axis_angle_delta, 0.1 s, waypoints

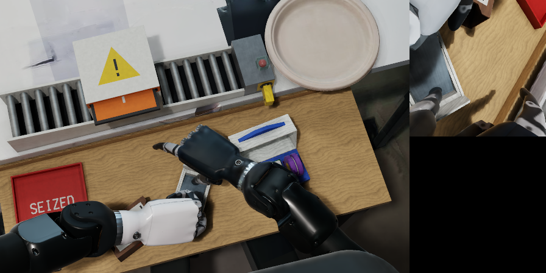R 447 75 -16, 12 51 -85, 65 61 46, 84, tips -21 62 178, -19 162 184, -23 86 125, -40 84 125, -57 84 117. L 366 71 -3, 40 -23 -88, -46 -89 2, 62, tips 21 83 170, 21 164 175, 26 105 118, 46 107 114, 62 108 107. Camera 123 74 1121, 31 -5 -95, -17 -99 0

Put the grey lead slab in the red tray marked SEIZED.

right position: 0.0 0.0 0.0; rotation: -0.27 0.90 -0.33 0.4; gripper: 8.9; thumb: 0.0 0.0 0.0; index: 0.0 0.0 0.0
left position: 0.4 -0.5 -1.6; rotation: -0.20 -0.60 -0.77 0.8; gripper: 6.6; thumb: 0.0 0.0 0.0; index: 0.0 -0.1 0.0
